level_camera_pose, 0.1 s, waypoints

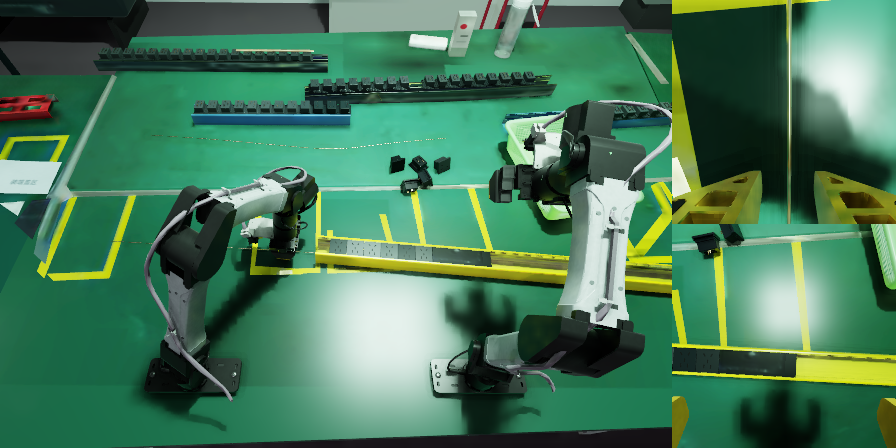R 370 593 463, 3 88 48, 100 -1 -4, 94. L -126 887 502, -10 99 1, 6 0 100, 24. Camera 907, 1 84 55, 100 -1 0
R592648366503588548600499496094 L469722376490599501506500600024

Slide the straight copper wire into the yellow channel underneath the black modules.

L456718376491600500507500600025
